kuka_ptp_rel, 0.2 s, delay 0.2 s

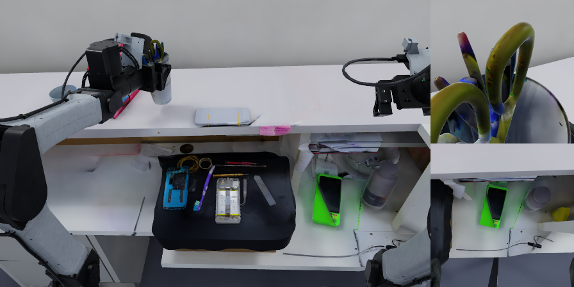R joints -13 76 99 -84 -5 -11, 272 -356 485, 50 -2 -87, -1 -100 1, 98. L joints -10 85 66 10 12 2, 473 197 487, 92 -36 -16, -36 -93 0, 76. Camera -253 -3 872, 74 5 -67, 4 -100 -3

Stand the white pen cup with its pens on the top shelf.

L: PTP_REL {A1 -0.18, A2 0.43, A3 -0.77, A4 1.01, A5 -0.33, A6 -0.14}
L: GRIP(70.3)
